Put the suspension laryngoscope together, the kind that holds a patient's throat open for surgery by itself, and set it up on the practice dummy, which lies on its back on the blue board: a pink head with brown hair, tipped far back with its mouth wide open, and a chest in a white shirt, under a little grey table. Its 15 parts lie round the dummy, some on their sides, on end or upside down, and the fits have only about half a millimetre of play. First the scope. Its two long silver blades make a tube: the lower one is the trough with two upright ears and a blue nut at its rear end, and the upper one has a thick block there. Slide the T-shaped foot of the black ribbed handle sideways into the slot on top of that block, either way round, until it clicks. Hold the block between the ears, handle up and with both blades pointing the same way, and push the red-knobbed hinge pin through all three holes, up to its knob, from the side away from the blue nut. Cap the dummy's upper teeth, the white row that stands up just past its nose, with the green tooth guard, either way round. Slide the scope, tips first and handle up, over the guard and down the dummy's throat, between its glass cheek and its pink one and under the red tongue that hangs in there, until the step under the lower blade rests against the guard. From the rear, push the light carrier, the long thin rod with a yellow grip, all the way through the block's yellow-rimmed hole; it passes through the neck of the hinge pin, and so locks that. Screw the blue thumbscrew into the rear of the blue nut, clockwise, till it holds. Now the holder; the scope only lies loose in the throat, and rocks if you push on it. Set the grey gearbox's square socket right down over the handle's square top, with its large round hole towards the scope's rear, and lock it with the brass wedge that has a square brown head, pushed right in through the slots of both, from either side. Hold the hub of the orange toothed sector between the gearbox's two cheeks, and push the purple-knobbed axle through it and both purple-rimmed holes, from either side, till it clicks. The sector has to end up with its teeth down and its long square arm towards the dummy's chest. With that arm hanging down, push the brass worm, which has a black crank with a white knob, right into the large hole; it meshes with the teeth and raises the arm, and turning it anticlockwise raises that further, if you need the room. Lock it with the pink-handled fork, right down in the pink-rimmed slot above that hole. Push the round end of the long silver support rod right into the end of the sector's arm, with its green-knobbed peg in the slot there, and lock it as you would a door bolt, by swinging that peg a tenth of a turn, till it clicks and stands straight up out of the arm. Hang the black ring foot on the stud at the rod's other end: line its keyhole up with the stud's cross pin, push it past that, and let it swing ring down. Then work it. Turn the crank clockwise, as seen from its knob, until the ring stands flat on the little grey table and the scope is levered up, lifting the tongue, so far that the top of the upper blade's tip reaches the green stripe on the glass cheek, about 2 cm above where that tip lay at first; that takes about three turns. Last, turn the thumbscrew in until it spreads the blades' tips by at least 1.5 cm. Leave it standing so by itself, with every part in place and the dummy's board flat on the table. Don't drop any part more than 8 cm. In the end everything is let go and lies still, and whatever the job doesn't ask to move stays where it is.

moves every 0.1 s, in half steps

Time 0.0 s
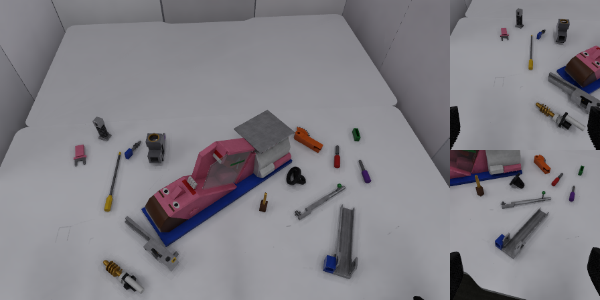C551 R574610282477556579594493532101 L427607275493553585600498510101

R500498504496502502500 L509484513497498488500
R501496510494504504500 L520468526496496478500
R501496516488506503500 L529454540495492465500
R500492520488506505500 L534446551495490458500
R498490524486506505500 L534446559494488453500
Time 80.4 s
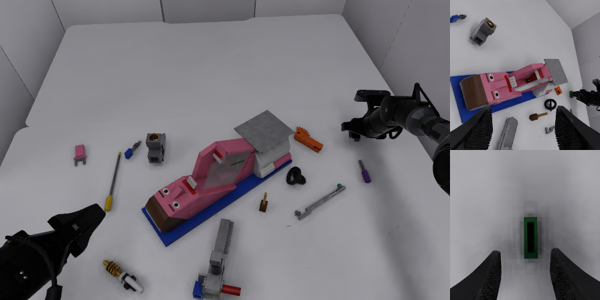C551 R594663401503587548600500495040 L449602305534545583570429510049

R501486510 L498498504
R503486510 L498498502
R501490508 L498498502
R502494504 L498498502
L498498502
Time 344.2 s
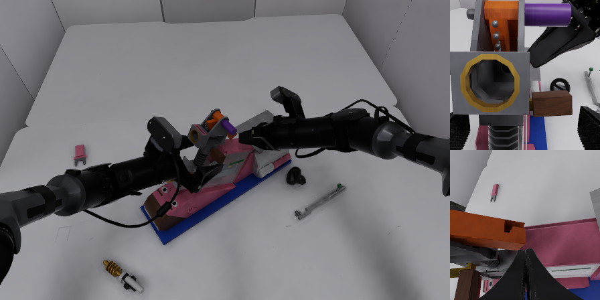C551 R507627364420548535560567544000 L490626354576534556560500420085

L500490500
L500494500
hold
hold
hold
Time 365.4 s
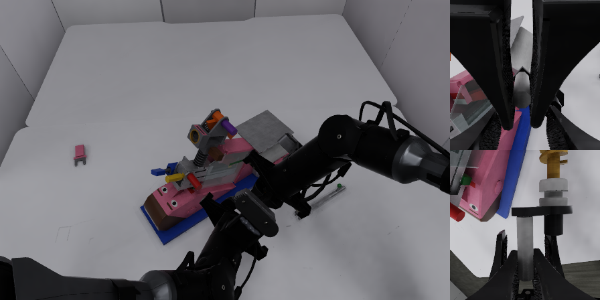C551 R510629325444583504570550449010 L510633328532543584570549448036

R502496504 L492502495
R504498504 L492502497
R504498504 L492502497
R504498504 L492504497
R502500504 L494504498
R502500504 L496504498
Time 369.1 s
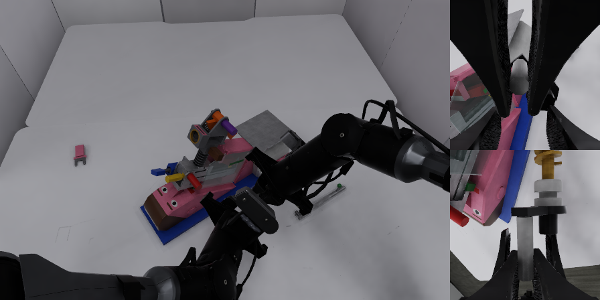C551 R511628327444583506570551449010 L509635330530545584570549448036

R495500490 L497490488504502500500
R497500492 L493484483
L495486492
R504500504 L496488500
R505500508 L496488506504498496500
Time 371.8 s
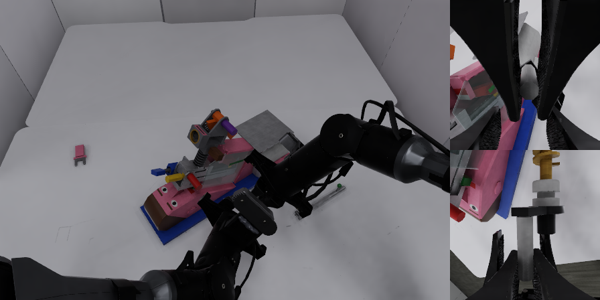C551 R510628326444583504570550449010 L508633329529544585571549450036

R496500496 L509518515
R496500494 L509520515
R495500492 L507520511
R495500488 L506520504494502502500
R495500486 L504520502494502502500
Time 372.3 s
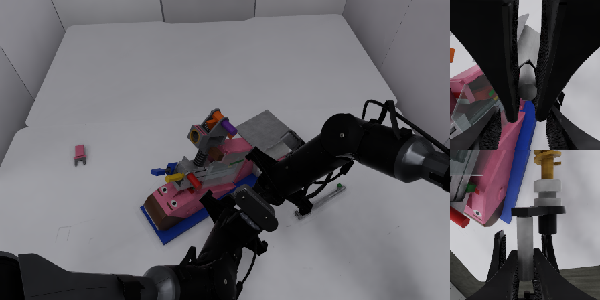C551 R511628327444583507569551449010 L509633331530543585571549450036

R495500488 L504520504494502504500
R495500488 L504518504
R495500488 L502518504
R495500488 L502518504
R495500488 L502518504
R495500490 L498512496498500502500
R495500490 L497506488
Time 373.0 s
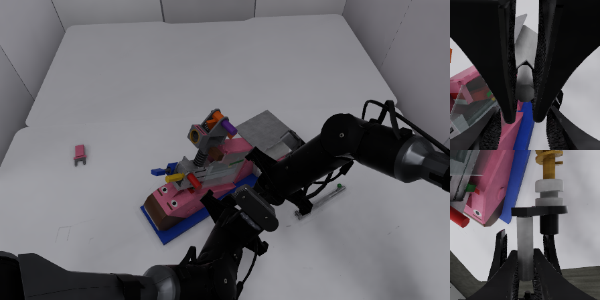C551 R511628327444583507569551449010 L509633330530544585571549449036

R495500488 L495502482500502502500
R497500492 L492496479
L493496485
R504500504 L496498494
R505500508
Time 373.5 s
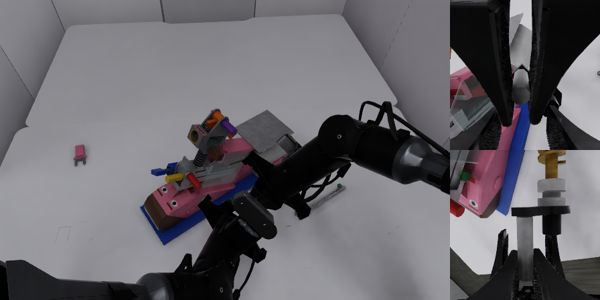C551 R509628324444582503570550449010 L509633327531544584570549448036

R505500510
R505500510
R505500510
R505500508
R505500508
R505500508
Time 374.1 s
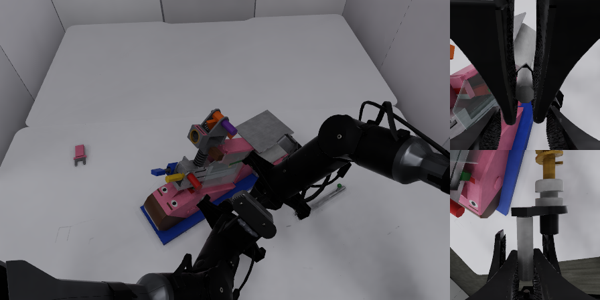C551 R509628324444582503570550449010 L508633328530544585570550449036

R503500508
R504500506
R504500504
R502500502
R502500502
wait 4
L500506502
L500510504496498502500
L501512508
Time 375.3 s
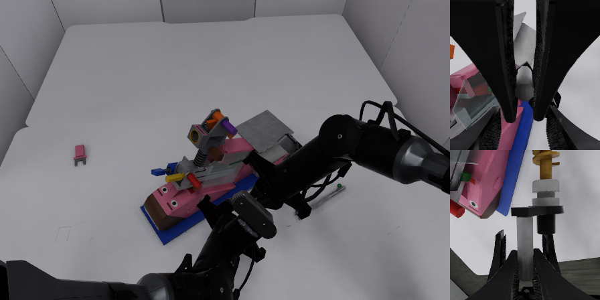C551 R510628325444583503570550449010 L508633328530544585571550449036

L503514514
L503514514
L503516516
L503516518
R496500496 L505516518
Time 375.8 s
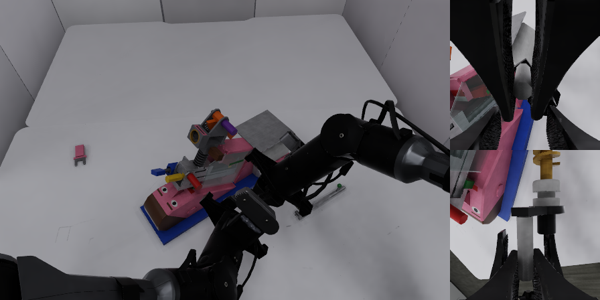C551 R510628327444583506569551449010 L509634329529544585571550450036

R495500492 L503516512
R495500490 L499516508
R495500488 L497516508
R495500488 L497516508
R495500490 L497516508
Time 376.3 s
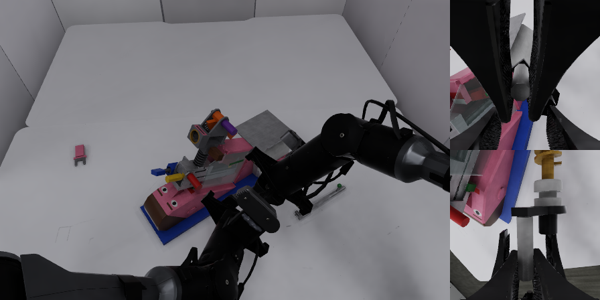C551 R511628327444583507569551449010 L510634330530544585571549449036

R495500490 L498514506
R495500490 L498514506
R495500488 L498512506
R495500488 L498512506
R495500488 L496504496
R495498490 L497494486500500500500
R495498490 L497492482499496492500
R495498490 L499492482495492484500
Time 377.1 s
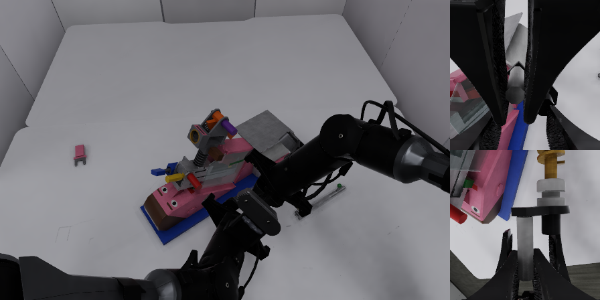C551 R510628326444583505570550449010 L510634329530545584571548449035

R498500496 L499494490492486473500
L500496496491482465500
R502500504 L500496498489480461500
R504500504 L500498498489478461500
R504500504 L502498500491480463500
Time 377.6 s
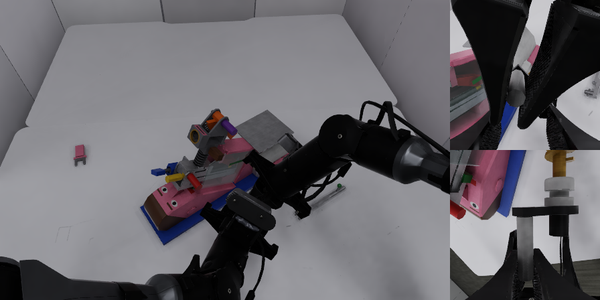C551 R509628325444582504570550449010 L511634327532544584585525454035

R504500506 L504500500491480463500
R504500506 L506500500489480461500
R504500506 L508500501489480461500
R502500504 L508500501489480461500
R502500504 L508500501489480461500
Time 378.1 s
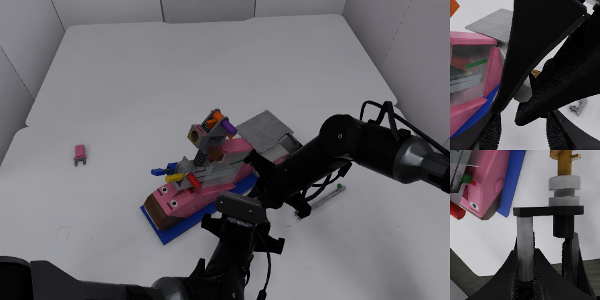C551 R510628325444583504570550449010 L513634326532544584594498466035

R502500504 L506500500494486473500
R502500504 L504498500497492486500
L502498502500496496500
hold
hold
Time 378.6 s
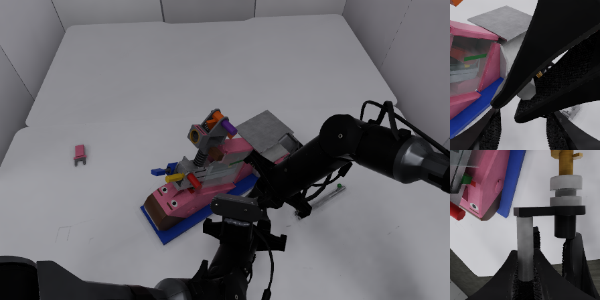C551 R510628325444583504570550449010 L513635326531543585595489470035

hold
hold
hold
hold
hold
L498496496
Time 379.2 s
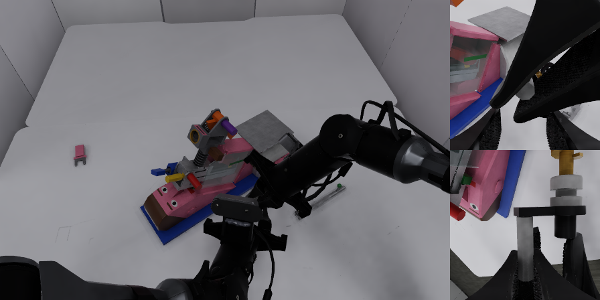C551 R510628325444583504570550449010 L513635326531543585595489471035

L497496490
L495494486
L493494481
L493496483
L493498487
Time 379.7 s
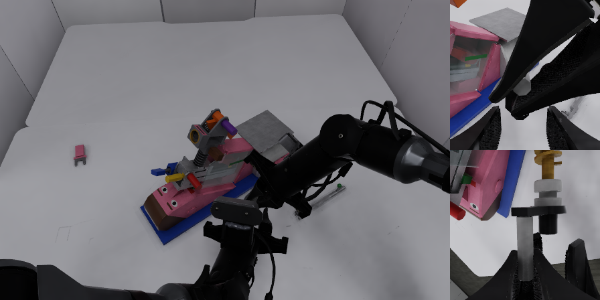C551 R510628325444583504570550449010 L513634325531542585595489471035

L495498492
L494498494
L496498496
L498500496
hold
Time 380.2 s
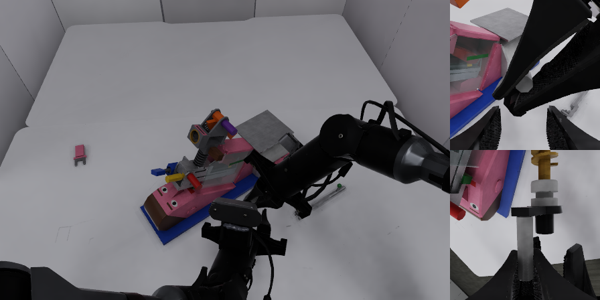C551 R510628325444583504570550449010 L513633324531542585595489471035

hold
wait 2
L497504508498502506500
L495510518499502512500
L497510516499502512500
L503508518
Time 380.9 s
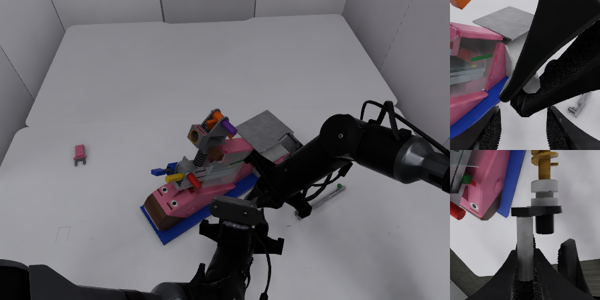C551 R510628325444583504570550449010 L511634325529544585595495470035

L509510519
L511512519
L510514521
L512512521
L514512521
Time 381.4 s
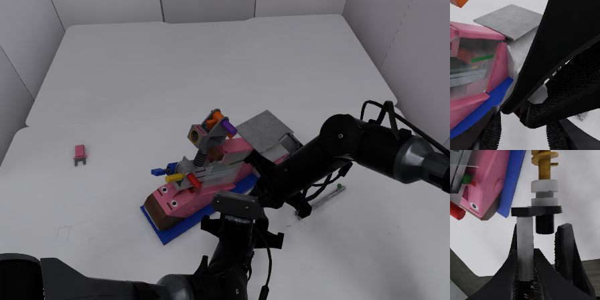C551 R510628325444583504570550449010 L512636328528545585596496471035

L513510515
L511508511
L510504507
L510504507
L510504507
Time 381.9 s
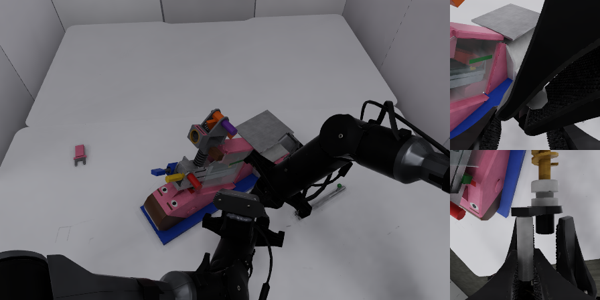C551 R510628325444583504570550449010 L512636329528545585595496470035

L510502507
L506502504
L504502502
hold
hold
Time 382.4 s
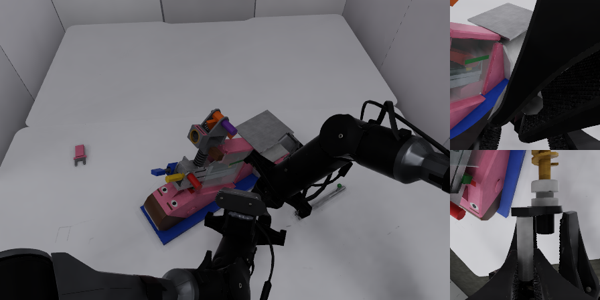C551 R510628325444583504570550449010 L513637330529545585595495470035

L500500500500500498465
L500500500500500498464
L500500500500500500473
L498500500500500500473
L498500500500500502473
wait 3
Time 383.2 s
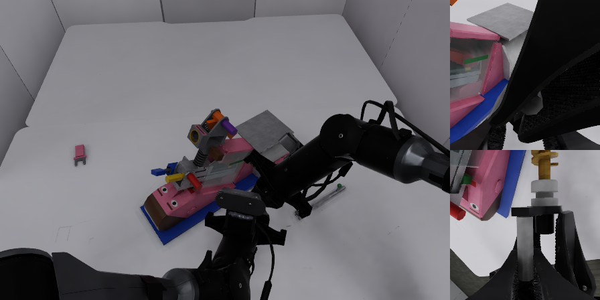C551 R510628325444583504570550449010 L514637330529545584595494470028

hold
L498498498500500500514
hold
L498498496
L498498494500500500491
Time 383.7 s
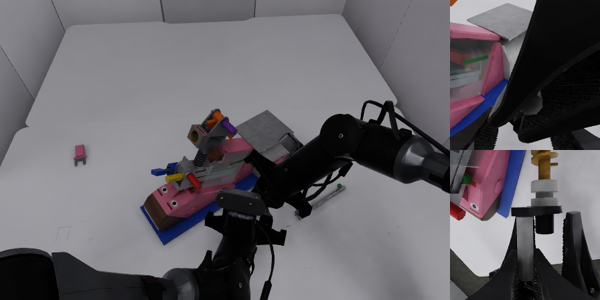C551 R510628325444583504570550449010 L514637330529545584595495470038

L498498494500500500491
L498498496500500498495
L498498496
L498498494
L498498494500500500468
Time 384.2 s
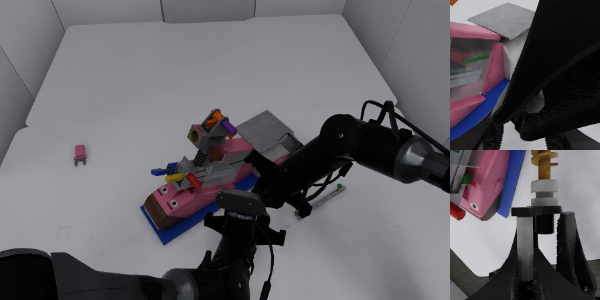C551 R510628325444583504570550449010 L513637330529545584595495470027

L500498496500500500468
L500498498500500500480
L500498498500500500480
L500498498500500500480
hold
hold
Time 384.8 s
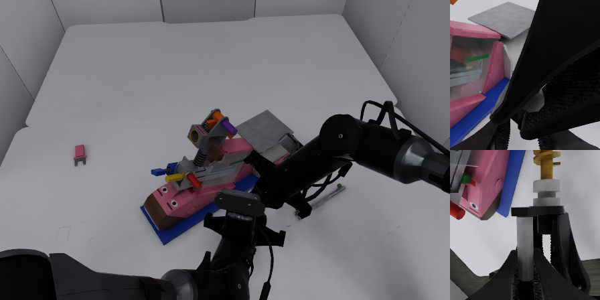C551 R510628325444583504570550449010 L513637329529545584595495470021

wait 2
L500498498500500500514
hold
L500496498
L496500500500498500490
L496504500500498500490
